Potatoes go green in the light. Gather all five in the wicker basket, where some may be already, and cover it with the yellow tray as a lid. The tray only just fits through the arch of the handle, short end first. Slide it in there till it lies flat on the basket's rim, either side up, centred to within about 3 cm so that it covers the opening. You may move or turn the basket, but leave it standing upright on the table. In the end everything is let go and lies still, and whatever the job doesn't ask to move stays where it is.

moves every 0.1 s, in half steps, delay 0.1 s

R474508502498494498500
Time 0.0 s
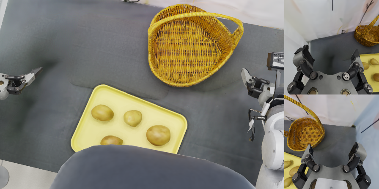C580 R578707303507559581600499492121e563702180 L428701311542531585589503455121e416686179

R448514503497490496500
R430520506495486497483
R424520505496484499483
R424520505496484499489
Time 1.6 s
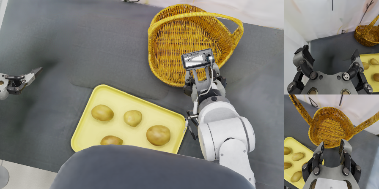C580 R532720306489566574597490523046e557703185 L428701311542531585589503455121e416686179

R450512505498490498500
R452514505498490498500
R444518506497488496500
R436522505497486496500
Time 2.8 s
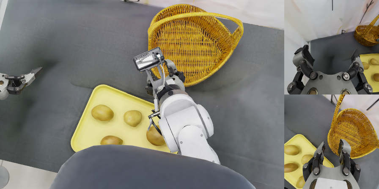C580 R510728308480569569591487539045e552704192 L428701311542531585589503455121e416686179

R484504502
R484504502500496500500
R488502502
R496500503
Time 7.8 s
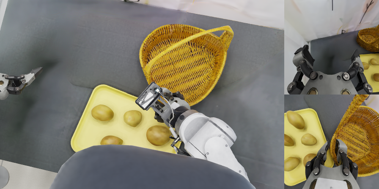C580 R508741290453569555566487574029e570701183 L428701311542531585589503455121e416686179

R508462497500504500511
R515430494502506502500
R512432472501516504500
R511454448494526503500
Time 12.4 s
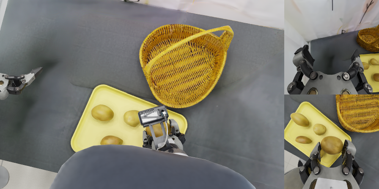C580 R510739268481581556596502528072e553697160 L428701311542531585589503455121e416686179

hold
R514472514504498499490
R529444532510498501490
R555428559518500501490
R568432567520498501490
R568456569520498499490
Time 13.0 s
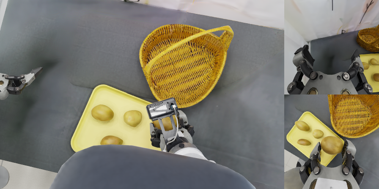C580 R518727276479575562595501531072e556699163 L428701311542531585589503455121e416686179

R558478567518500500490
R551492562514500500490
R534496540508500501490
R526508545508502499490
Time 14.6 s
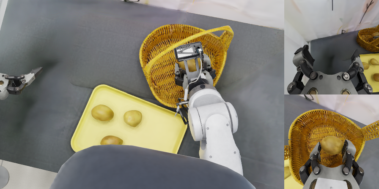C580 R533740318491566575598493519072e554703193 L428701311542531585589503455121e416686179

R505532554494516499490
R504526546494514501490
R503516538496510501490
R511518533494512501490
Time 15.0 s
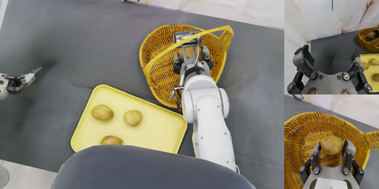C580 R534746325497569572599492511072e551703201 L428701311542531585589503455121e416686179

R507512521496508501514
R501502510
R499498504500500500511
R498498502
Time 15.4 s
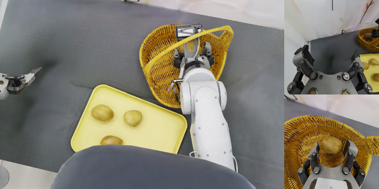C580 R536748329500570571599493507083e550702204 L428701311542531585589503455121e416686179

R493476477504492501500
R487456451509484505500
R487444423507478507500
R489442407505474505500
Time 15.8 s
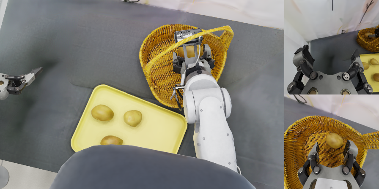C580 R533741323492568573599495515083e552703198 L428701311542531585589503455121e416686179

R500464441505484503500
R505492479
R504502497
hold
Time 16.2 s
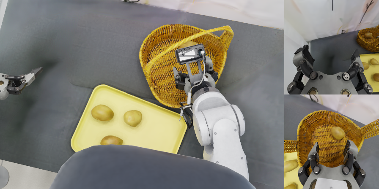C580 R532735313484566574597496524083e557704187 L428701311542531585589503455121e416686179

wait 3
R494490473498492500500
R488480443496484503500
R493484450496488503500
R493488450496490501500
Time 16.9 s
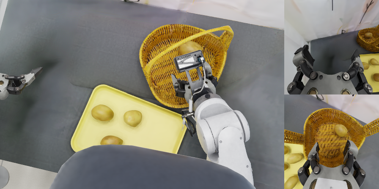C580 R530732307478567571595498531083e559703184 L428701311542531585589503455121e416686179

R486486439494486501500
R480482430494482503500
R490490455498488500500
R490496455498490500500
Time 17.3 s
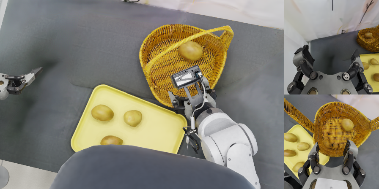C580 R527729294470568567591501541083e562702175 L428701311542531585589503455121e416686179

R482496440494488503500
R476496429494484503500
R485498454496490501500
R483506454496492501500
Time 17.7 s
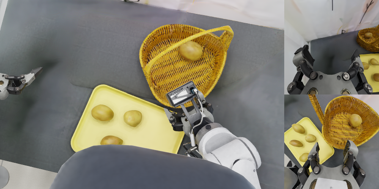C580 R523728283463570562587503548083e565699168 L428701311542531585589503455121e416686179

R474506443496488503500
R468510430494486503500
R480508454496492501500
R478510455494492501505
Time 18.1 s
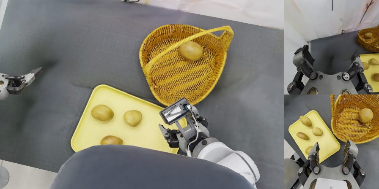C580 R519730274459571557584506554083e566697161 L428701311542531585589503455121e416686179

R472514445494490501505
R464518432494488503500
R476512455496492503500
R476514455494492501500
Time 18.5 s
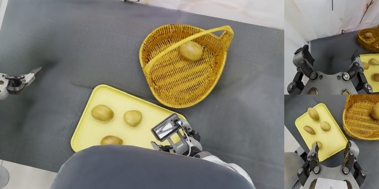C580 R513732262454572552580509559088e568693155 L428701311542531585589503455121e416686179

R471516450494492501500
R466518444494492501500
R476512455494494501500
R479510465494494501500
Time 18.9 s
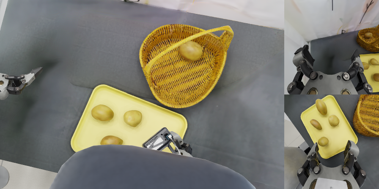C580 R508735254451573547577511563088e569690150 L428701311542531585589503455121e416686179

R482508472
R484508474498498500500
R487506478496498503500
R490504483
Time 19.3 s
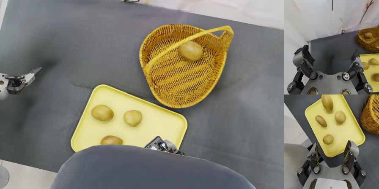C580 R505736249450574544576513564088e569688148 L428701311542531585589503455121e416686179

R490504487498498500500
R490504485
R492504487498498500500
R492504487
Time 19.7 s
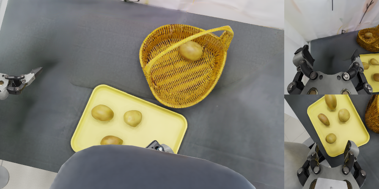C580 R503737246449575543575514565088e569687147 L428701311542531585589503455121e416686179

R495502491
R495502495
hold
hold
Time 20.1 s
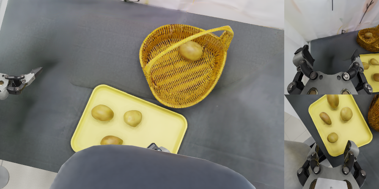C580 R502738244449575542574514565088e568687147 L428701311542531585589503455121e416686179

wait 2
R493520507
R488542514500500502500
R480558517501500504490
R478562519501502504489
R480554515498500502487
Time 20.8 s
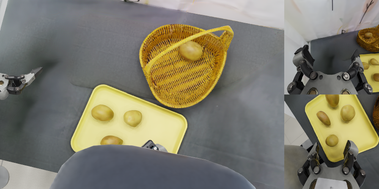C580 R499748247447573543574515565079e567690149 L428701311542531585589503455121e416686179

R484542514498500500493
R491520511500500500460
R495506505500500500460
R498498502500500500460
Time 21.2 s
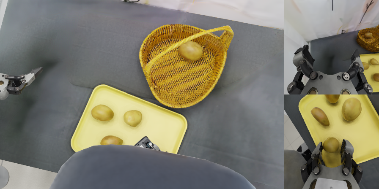C580 R497753249447574542574516565057e565692152 L428701311542531585589503455121e416686179

R498500500500500500460
R500500502500500500460
R500498502500500500460
R498478502503500504490
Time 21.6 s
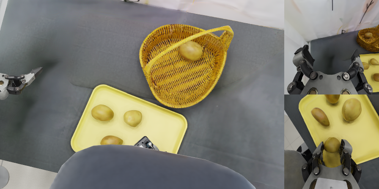C580 R497753249447574542574516565053e565692152 L428701311542531585589503455121e416686179

R496458503505500505490
R495434505507500507490
R494418503507500509490
R496446503505500505490
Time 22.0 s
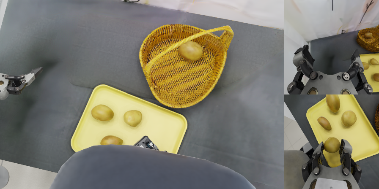C580 R496741250444569545574517565053e565691150 L428701311542531585589503455121e416686179

R500484500
hold
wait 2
R513484522504500499490
R527466547508498501490
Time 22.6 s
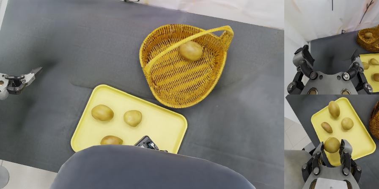C580 R496738251443569545573517566053e566691151 L428701311542531585589503455121e416686179

R535458566512500502490
R540462567512502502490
R537468564510502503490
R539474565510502503490
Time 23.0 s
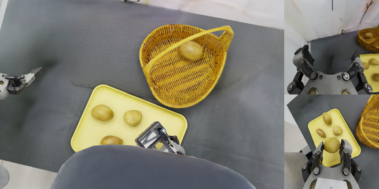C580 R502731262441564550573515567053e567694156 L428701311542531585589503455121e416686179

R541478565512504502490
R543478565512504502490
R541484565512502502490
R542488567512502500490
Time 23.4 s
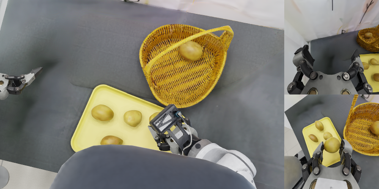C580 R509727274441559555574511567053e569697163 L428701311542531585589503455121e416686179

R542492567512502500490
R538494569512500502490
R538500569512498500490
R538500569512498500490
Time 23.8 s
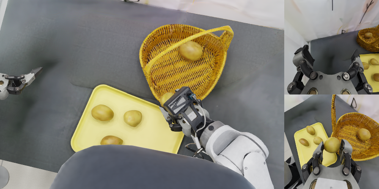C580 R517726286440553560573507568053e571699172 L428701311542531585589503455121e416686179

R530506571512496498490
R524512573512496496490
R520514572512494498490
R508518570510492497490
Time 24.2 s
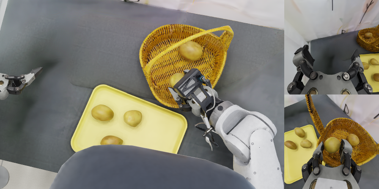C580 R522728300439549562571500570053e573700183 L428701311542531585589503455121e416686179

R500528571507494493490
R489528568507494493490
R480532561503494492490e504492570
R474536558501494490490e500490571
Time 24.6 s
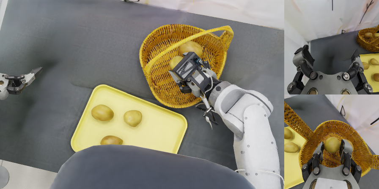C580 R522734313438549562568493573053e573700196 L428701311542531585589503455121e416686179

R471538554503492490490
R467538551501494490490
R460540548498496488490
R463530537501498492490
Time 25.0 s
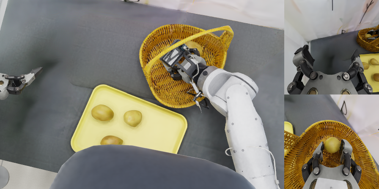C580 R516743323440554559564488576053e571699208 L428701311542531585589503455121e416686179

R471524526499498494490
R486514512499500496514
R495506507
R498500502500500500511
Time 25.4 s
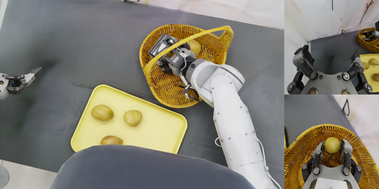C580 R512747327442556559563485576062e567698214 L428701311542531585589503455121e416686179

R500498500
R520476485503500506500
R538454470506500511500
R557440448506504513500
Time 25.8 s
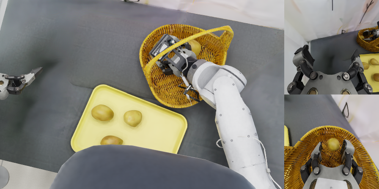C580 R513743325440553559563486576064e569698212 L428701311542531585589503455121e416686179

R559434429504508516500
R536462451501504510500e538500440
R515494480e522496481
R502504498
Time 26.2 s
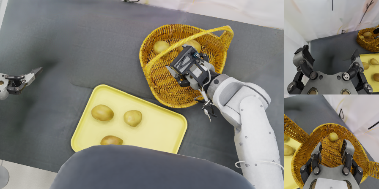C580 R521734316437547562566490574064e576699199 L428701311542531585589503455121e416686179

hold
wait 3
R496488472496506499500
R492478445490510497500
R489482453492504499500
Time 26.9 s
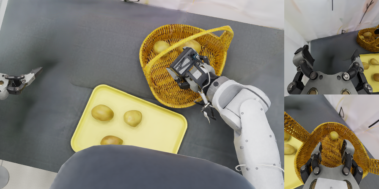C580 R521732313440549563568491573064e576699197 L428701311542531585589503455121e416686179

R488486455494504499500
R484484444491506495500
R475478433490504497500
R471482433492502497509
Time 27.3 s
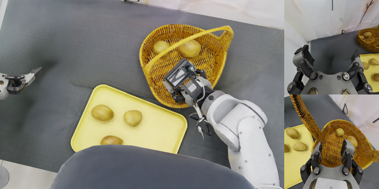C580 R518729303443554562571494570064e575700188 L428701311542531585589503455121e416686179

R467486434491502495509
R463490435491500495506
R457494437494498497510
R455500438494496497509
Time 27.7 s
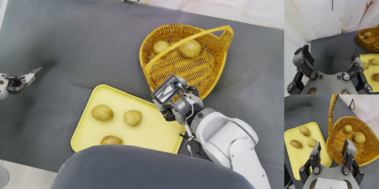C580 R512726291446560559572496569074e574700180 L428701311542531585589503455121e416686179

R455502440494496497506
R454512444493496495509
R454520448493496495508
R459520455494494497505
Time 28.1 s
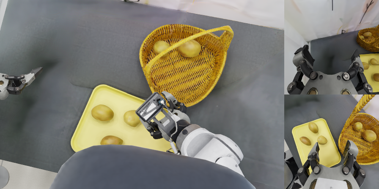C580 R503729278447565555570496571088e571700174 L428701311542531585589503455121e416686179

R471514468495496497500
R481520480495498497500
R484522488
R491524491498498498500
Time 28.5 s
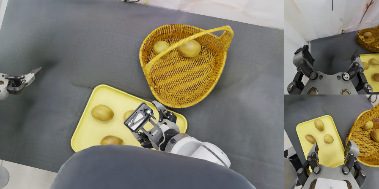C580 R499732274448567552568496573089e570699172 L428701311542531585589503455121e416686179

R493520493
R493516493498498498500
R493516493
R493514495498498498500
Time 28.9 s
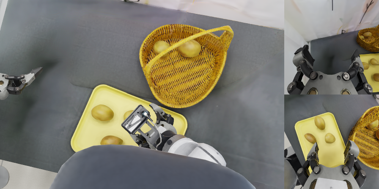C580 R497736273448568551567497574089e570700172 L428701311542531585589503455121e416686179

R494514497
R494510499498498498500
R496506499
hold
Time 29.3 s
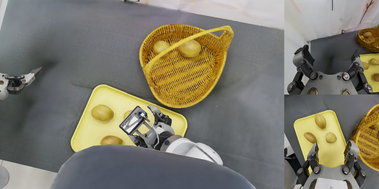C580 R496738272448570549567497574089e569700172 L428701311542531585589503455121e416686179

hold
hold
R491520505498500502496
R486542512
R480558517498502500490
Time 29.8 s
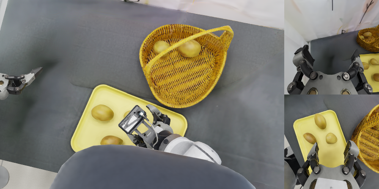C580 R495741273448570549567498575087e568700173 L428701311542531585589503455121e416686179

R476562517498502498492
R478552515498502500489
R484540514498500500493
R493520509500500500460
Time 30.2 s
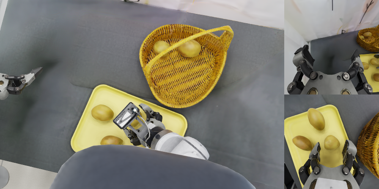C580 R491753276448571548567499574073e564702177 L428701311542531585589503455121e416686179

R497504505500500500460
R498498502500500500460
R500500502500500500460
R500500500500500500460
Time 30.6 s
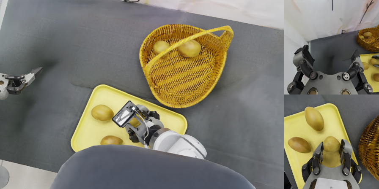C580 R491754277448571548567499574053e564702178 L428701311542531585589503455121e416686179

R500500500500500500460
R498478502502500502490
R497458505505500503490
R495432507507500507490
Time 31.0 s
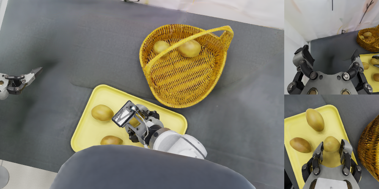C580 R490751277448570549567498574053e564702178 L428701311542531585589503455121e416686179

R495418505507500509490
R497446505505502505490
R500482502
hold
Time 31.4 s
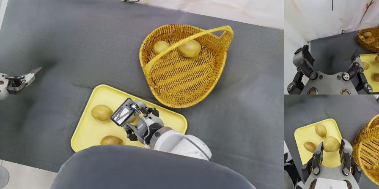C580 R489739278445566552567499574053e564702177 L428701311542531585589503455121e416686179

hold
hold
R519472505
R538446509500504502490
R564432523501508504490
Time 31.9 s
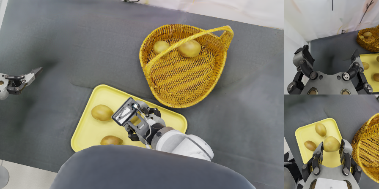C580 R492734279445566552569500573053e565702177 L428701311542531585589503455121e416686179

R582438527498510502490
R586460535500510502490
R576478536500508502490
R571492535498508502490
